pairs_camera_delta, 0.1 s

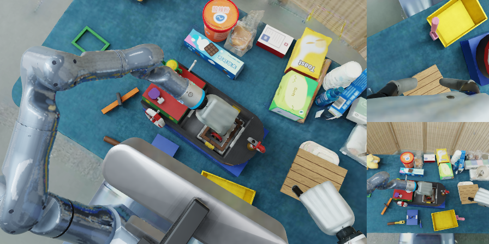R 310 207 820, -15 26 95, -56 -82 14, 36, tips -15 100 119, -28 132 136, -31 81 85, -49 78 81, -63 79 64. L 74 0 942, -28 28 92, 81 59 7, 28, tips 17 98 119, 36 124 135, 29 80 71, 47 78 67, 63 84 55. Camera 1083, 0 -17 -99

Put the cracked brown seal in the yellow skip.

R: position x=+0 y=+0 z=+0 grip=+5 thumb thumb_x=+0 thumb_y=+0 thumb_z=+0 index index_x=+0 index_y=+0 index_z=+0 ring ring_x=+0 ring_y=+0 ring_z=+0 | L: position x=+2 y=+3 z=+11 rotation rx=+0.0 ry=-0.3 rz=+0.3 grip=-1 thumb thumb_x=+0 thumb_y=+0 thumb_z=+0 index index_x=+0 index_y=-1 index_z=+0
